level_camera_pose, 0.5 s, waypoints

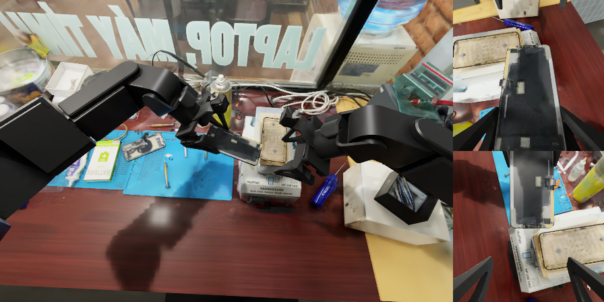R 127 393 214, -56 81 20, 32 -1 95, 84. L -17 407 266, 65 73 -20, -31 2 -95, 66. Base. Camera 630, 0 87 49, 100 0 0
R532598303444581520532499595084 L496602316565573480469502405066 B500500500

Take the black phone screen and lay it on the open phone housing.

R538597286444581518531500595086 L473611323571570496491503400025
